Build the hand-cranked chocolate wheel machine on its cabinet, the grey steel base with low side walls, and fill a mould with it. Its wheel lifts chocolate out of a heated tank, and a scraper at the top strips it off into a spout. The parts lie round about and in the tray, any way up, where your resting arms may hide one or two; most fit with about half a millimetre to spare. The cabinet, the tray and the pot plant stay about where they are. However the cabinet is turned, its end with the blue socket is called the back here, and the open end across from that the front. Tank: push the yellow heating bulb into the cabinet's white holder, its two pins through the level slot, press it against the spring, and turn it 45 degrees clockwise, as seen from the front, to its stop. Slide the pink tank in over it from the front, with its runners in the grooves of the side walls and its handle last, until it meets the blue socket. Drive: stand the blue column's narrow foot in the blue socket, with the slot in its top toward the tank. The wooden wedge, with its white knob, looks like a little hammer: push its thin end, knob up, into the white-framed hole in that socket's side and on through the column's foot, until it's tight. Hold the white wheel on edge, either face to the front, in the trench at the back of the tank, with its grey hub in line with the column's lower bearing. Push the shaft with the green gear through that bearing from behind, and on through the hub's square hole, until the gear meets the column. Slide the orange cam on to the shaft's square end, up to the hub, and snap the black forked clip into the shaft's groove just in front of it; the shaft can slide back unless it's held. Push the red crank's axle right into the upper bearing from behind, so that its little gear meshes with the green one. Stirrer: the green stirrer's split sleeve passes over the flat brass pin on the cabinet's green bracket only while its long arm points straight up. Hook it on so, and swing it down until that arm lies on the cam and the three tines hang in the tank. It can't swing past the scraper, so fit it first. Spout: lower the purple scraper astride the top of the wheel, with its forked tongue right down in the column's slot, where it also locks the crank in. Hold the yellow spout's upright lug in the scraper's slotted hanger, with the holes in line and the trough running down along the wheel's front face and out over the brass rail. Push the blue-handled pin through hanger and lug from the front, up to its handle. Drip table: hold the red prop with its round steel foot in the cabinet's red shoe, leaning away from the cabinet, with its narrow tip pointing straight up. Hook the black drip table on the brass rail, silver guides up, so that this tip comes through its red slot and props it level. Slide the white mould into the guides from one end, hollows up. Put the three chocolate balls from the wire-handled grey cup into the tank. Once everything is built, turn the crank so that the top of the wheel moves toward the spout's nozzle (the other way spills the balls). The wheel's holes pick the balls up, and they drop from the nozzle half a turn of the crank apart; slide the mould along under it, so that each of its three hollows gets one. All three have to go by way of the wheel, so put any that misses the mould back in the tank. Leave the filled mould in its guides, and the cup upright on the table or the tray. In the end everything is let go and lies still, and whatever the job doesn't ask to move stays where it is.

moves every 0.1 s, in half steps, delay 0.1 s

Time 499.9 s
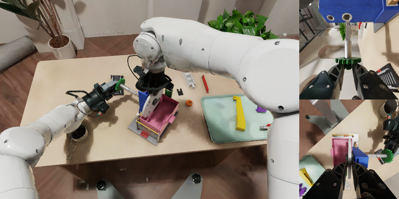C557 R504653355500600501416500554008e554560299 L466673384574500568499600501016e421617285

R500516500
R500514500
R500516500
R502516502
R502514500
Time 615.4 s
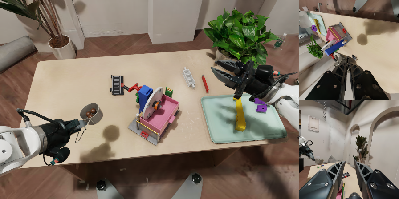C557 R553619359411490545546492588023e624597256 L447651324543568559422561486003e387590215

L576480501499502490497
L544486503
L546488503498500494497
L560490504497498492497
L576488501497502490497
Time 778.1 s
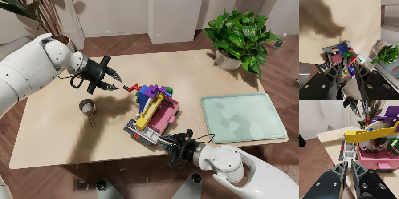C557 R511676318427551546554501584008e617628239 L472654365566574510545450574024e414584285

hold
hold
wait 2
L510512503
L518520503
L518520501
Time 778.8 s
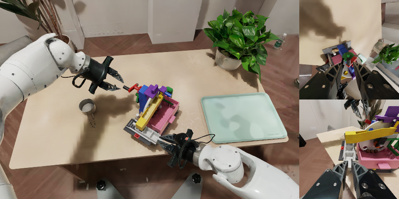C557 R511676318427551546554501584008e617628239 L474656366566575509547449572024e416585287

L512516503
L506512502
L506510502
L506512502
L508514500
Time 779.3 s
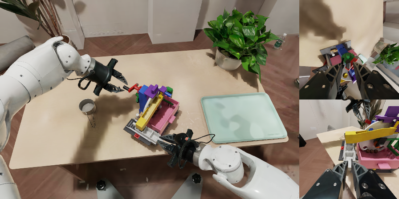C557 R511676318427551546554501584008e617628239 L477659366566574509547449572024e418586288

L508514500
L508512502
L504508502498498500475
L500504502498498500475
L498502500500498500487
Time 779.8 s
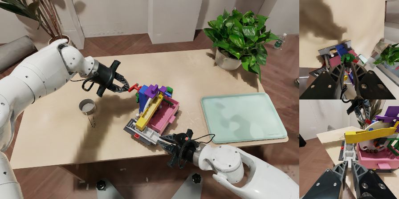C557 R511676318427551546554501584008e617628239 L479661366566574509547450573013e419587289

L498500500500500500488
L498500500500500502488
hold
hold
hold
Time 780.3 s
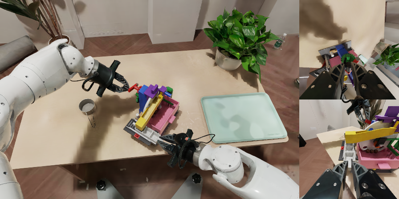C557 R511676318427551546554501584008e617628239 L479661366566575509547450573013e419587289

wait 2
L502496502
L504490504
L504486506
L505486508
L507486510
L507486512
L507486512
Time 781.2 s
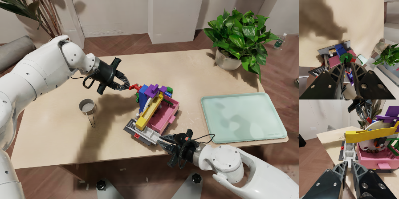C557 R511676318427551546554501584008e617628239 L480659368565575509547451573013e420587290

L507488512
L509490513
L509492513
L507496512
L507498512
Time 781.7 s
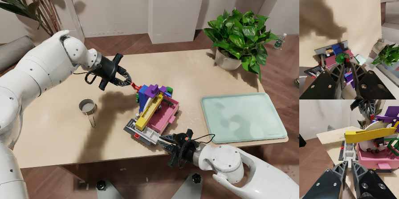C557 R511676318427551546554501584008e617628239 L481657371565575509547450573013e423587292

L507500512
L507502512
L507502510
L507504510
L507506510
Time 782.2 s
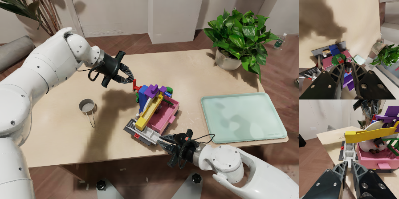C557 R511676318427551546554501584008e617628239 L483657374565575509547450573013e428588294

L507506510
L505508510
L505510508
L505510508
L503510508
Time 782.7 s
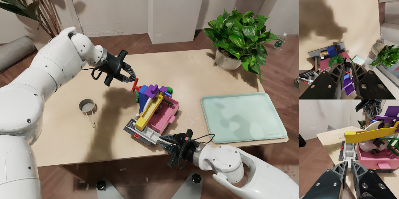C557 R511676318427551546554501584008e617628239 L485658377565575509547450573013e432591296

L504512506
L504514506
L504514506
L502514504
L502514502
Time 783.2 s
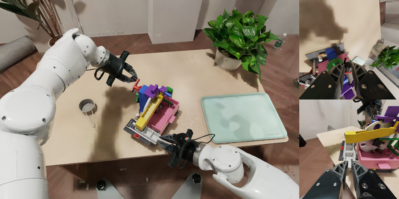C557 R511676318427551546554501584008e617628239 L486661378565575509547450573013e437594297

L500514502
L500516500
L500516500
L498516498
L496516498
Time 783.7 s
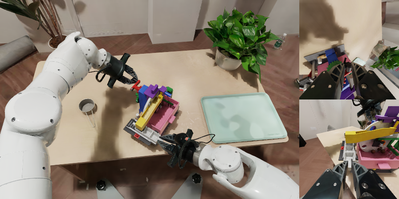C557 R511676318427551546554501584008e617628239 L487665379566575509547450573013e438597298

L496514496e494518498
L496514496e490516495
L500508496
L496512494
L496508496
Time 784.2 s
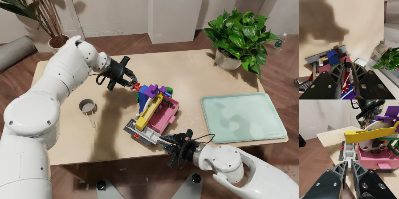C557 R511676318427551546554501584008e617628239 L486668378566575509547450572013e437599297

L496504498
L498502498
hold
hold
hold
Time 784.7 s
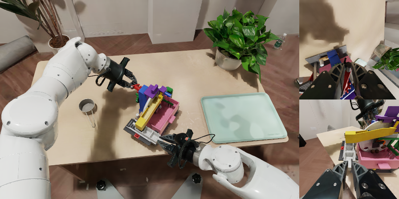C557 R511676318427551546554501584008e617628239 L486669377566575509547450573013e436599297

hold
L493510492
L487518483
L484516475
L484510473
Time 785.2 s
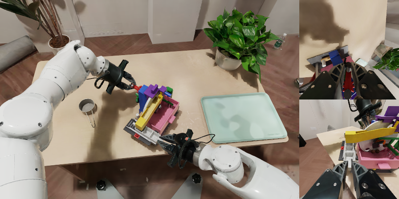C557 R511676318427551546554501584008e617628239 L484671375566575509547450573013e433599295

L484502473
L482496473
L484490475
L485484477
L489478481
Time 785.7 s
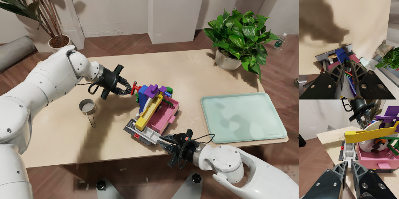C557 R511676318427551546554501584008e617628239 L480670369566575509547450573013e423595291

L491474485
L495472492
L496470496
L502468502
L505466508
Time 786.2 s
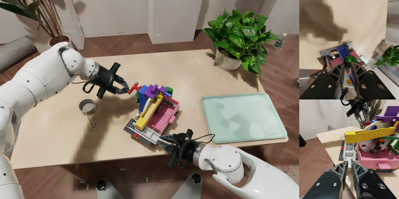C557 R511676318427551546554501584008e617628239 L478664366565575509547450573013e418591289

L509468515
L513472519e513502509
L517478523e519506513
L518484527
L518492527
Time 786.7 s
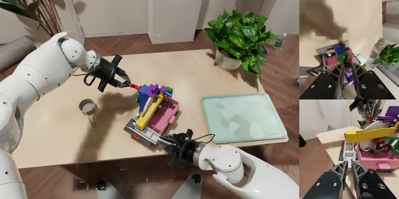C557 R511676318427551546554501584008e617628239 L481657370565575509547450573013e421591291

L518500527
L516508525
L515514523
L513520521
L511526517
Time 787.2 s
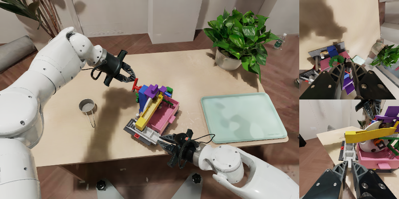C557 R511676318427551546554501584008e617628239 L485658376566575509547450573013e431594295

L507530510
L504530506
L500532502
L496532496
L496520496
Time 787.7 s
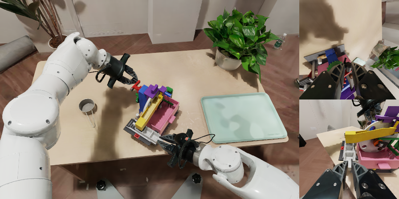C557 R511676318427551546554501584008e617628239 L487666378566575509547450573013e438599297

L494514494
L495516492
L493518490
L495512492
L495508492
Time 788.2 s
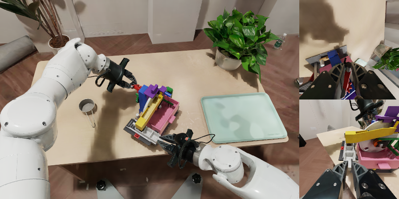C557 R511676318427551546554501584008e617628239 L486669377566575509547450573013e435600296

L493508490
L493508490
L493506490
L495506492e482508493
L496504496e490510495
